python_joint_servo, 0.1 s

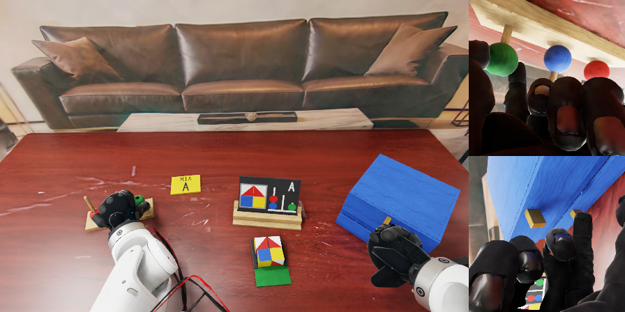R joints -72 -13 31 -114 -100 1 18, 409 -356 101, 19 -68 -71, -91 -39 13, 25, tips -52 -138 167, -25 -167 160, -30 -151 102, -14 -149 95, -3 -130 70. L joints 78 -99 -94 -60 70 33 31, 592 260 47, 80 -19 -57, 34 92 18, 27, tips -25 136 201, -10 163 190, -1 133 118, 2 131 100, 14 126 83. Camera 165 -9 616, 73 1 -68, 1 -100 0
right.servo_j([-1.255, -0.223, 0.539, -1.993, -1.754, 0.016, 0.308])
right.gripper.move(0.025)
right.move_thumb(-0.052, -0.138, 0.167)
right.move_index(-0.025, -0.167, 0.160)
right.move_middle(-0.030, -0.151, 0.102)
right.move_ring(-0.014, -0.149, 0.095)
right.move_little(-0.003, -0.130, 0.070)
left.servo_j([1.353, -1.724, -1.633, -1.052, 1.227, 0.582, 0.535])
left.gripper.move(0.027)
left.move_thumb(-0.025, 0.136, 0.201)
left.move_index(-0.010, 0.163, 0.190)
left.move_middle(-0.001, 0.133, 0.118)
left.move_ring(0.002, 0.131, 0.100)
left.move_little(0.014, 0.126, 0.083)

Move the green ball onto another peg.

right.gripper.move(0.028)
right.move_thumb(-0.052, -0.139, 0.167)
right.move_index(-0.025, -0.166, 0.160)
left.servo_j([1.343, -1.726, -1.642, -1.018, 1.216, 0.569, 0.559])
left.gripper.move(0.010)
left.move_little(0.014, 0.126, 0.084)
